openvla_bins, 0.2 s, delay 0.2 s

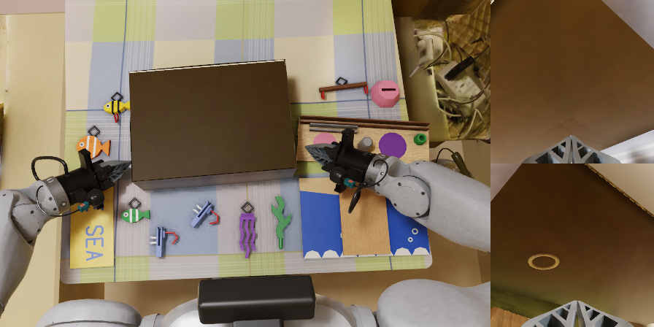R 141 -33 1074, -76 -34 56, 2 -87 -50, 0. L -263 -2 1089, 73 -41 55, 4 83 56, 0. Camera 1116, 0 -22 -98

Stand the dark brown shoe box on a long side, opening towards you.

127 129 131 131 129 123 0 128 128 128 128 128 127 0
